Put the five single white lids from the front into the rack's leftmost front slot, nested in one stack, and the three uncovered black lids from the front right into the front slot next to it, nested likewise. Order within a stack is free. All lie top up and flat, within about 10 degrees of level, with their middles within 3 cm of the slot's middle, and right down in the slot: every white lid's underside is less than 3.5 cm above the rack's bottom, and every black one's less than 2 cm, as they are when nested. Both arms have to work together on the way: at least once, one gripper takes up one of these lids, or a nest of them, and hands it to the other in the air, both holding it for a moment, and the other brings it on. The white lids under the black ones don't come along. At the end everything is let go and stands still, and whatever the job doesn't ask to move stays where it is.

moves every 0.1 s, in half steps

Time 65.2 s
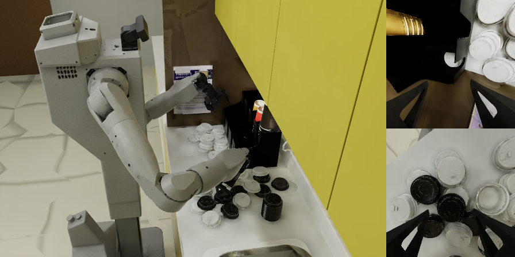C535 R531811580468594515544501590089e478737493 L540788721556582513419558489088e418795685

L486480502
L499506502
L497506500
hold
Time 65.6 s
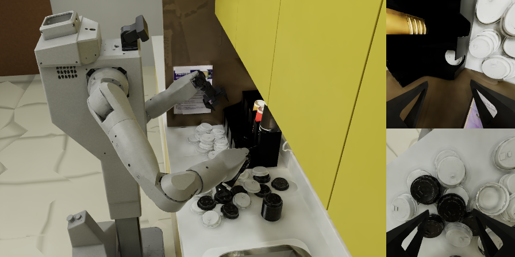C535 R531811580468594515544501590089e478737493 L539787721556581513419558489088e418795685

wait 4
R504516501501498498500
R506528499
R503534500
R499530502
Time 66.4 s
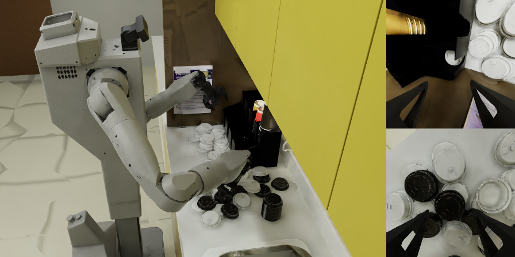C535 R534814580470594516544499590089e479738494 L539787721556582513419558489088e418795685

R495522503
R496518502
R496518502
R497520500
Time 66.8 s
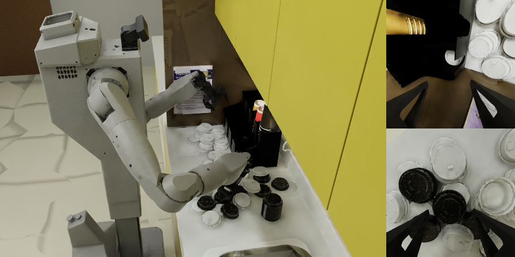C535 R534817580470594516544499590089e479739495 L539787721556582513419558489088e418795685

R494522501
R494520501
R493516502
R494510501500500503495
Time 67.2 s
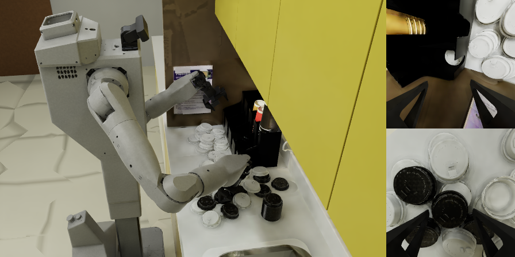C535 R534820580470594515544499590088e479740496 L539787721556582513419558489088e418795685

R496506502499500502495
R496504502500498500492
R496504502500498500492
R494504501499500502492
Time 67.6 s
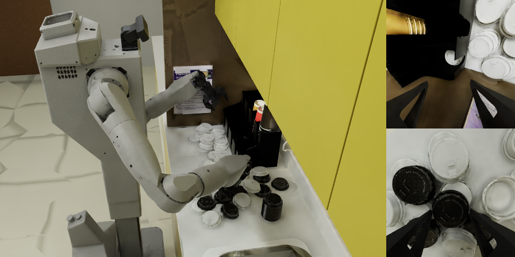C535 R534820580470594515544500590076e479740496 L539787721556582513419558489088e418795685

R496504499499500502492
R497502500500500500492
R497502500500500500492
R498502499500500500495
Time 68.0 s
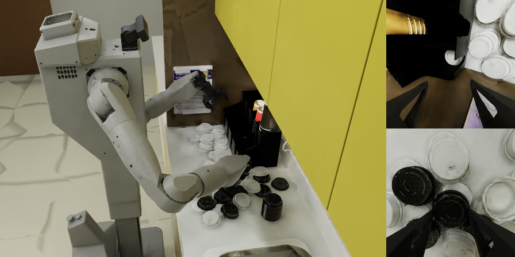C535 R534820581469594515544500590071e479740496 L539787721556582513419558489088e418795685

R498502499500500500495
R498500499500500500506
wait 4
R502484504 L486502473499506492495
R505468509 L469502447498512483495
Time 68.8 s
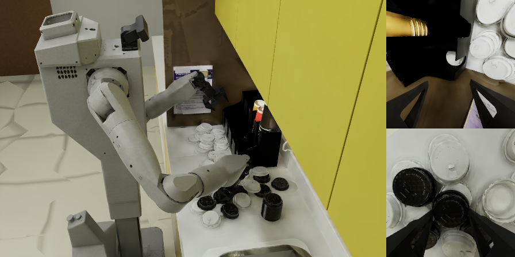C535 R533820581469594515543500590071e479741496 L539787720559580513420560490087e416796685

R505436509 L444510419496516479492
R509410505 L436516407495518478492
R512406514501502498500 L434514401494522475492
R508420525501504498500 L429512397494522472492e352482473
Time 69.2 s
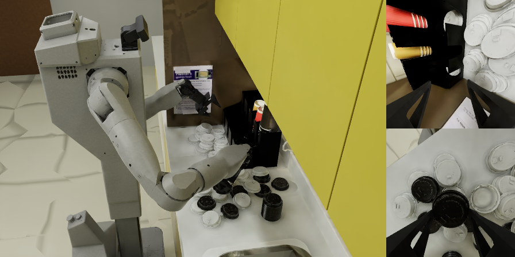C535 R533806583468594515544501590071e480737495 L529787704573568502432573498074e393796677

R488448570503506505500 L426512391494522472492e344472480
R471464613504508511500 L421512385494524469492e339462481
R460476645506508515500e559522570 L416512381495526468492e334450482
R457474655507506513500e561522580 L413512376494528467492e335440485
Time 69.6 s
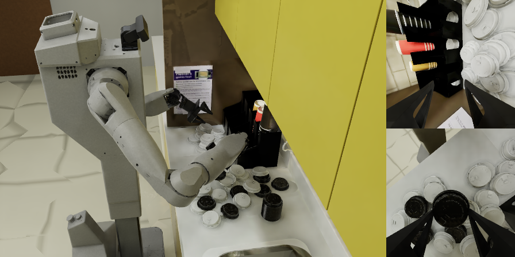C535 R525801603461590518550504586071e487740503 L519788687584554491446584503062e372791673

R471466648507508511500 L409510370494528467492e338432488
R476460648507510511500 L406512368495528465494e343424492
R467470643506508512500 L408510372494528467500e359424497
R465476639506508512500 L408512378495528468500e374426504
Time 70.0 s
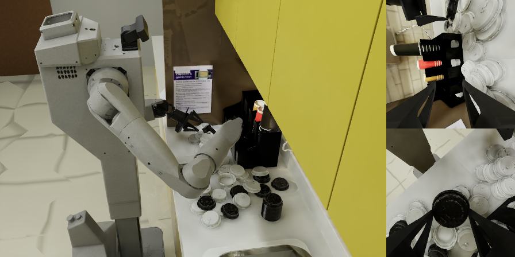C535 R521796627456587523555505583071e495745517 L510788671590539480462592507055e353783672

R468478620506506512500e541508579 L424512400494522475500e403438509
R474480602504506511500e537498568 L439514426495516483500e433454513
R488478575502504504500 L468514467499508494500
R499478558503504503500 L492508494
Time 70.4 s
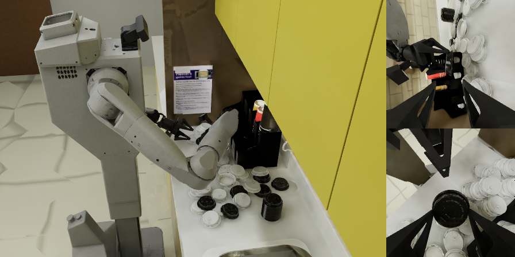C535 R514793648451583527558508581071e501748532 L498790656591526468475596508055e339774674

R498486532
R502494514 L503498503
R503494503 L503498503
R506496499 L503498503
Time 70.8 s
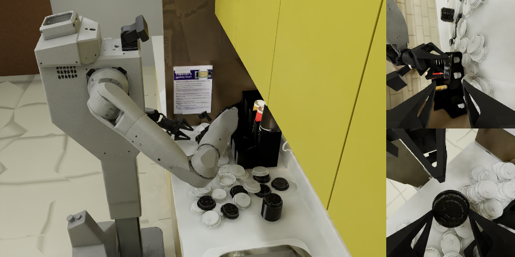C535 R513793651450582528558508581071e502748534 L498790656591526468475597508055e339774674

R504496501
R504494501
R504496501
R503496500
hold
